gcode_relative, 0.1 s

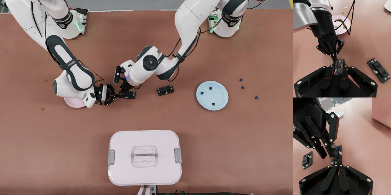R 488 -167 26, -14 71 -69, 95 -10 -30, 0. L 465 -142 70, -3 -49 -87, -99 10 -3, 26. Camera 869 28 1034, -35 -3 -94, -1 100 -2

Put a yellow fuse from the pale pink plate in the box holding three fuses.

T1 G91 G1 X0.0 Y-3.3 Z7.6 A-0.7 B0.1 C-0.2 S35.4
T2 G91 G1 X-3.5 Y0.9 Z6.7 A-0.5 B-0.9 C-2.0 S17.5
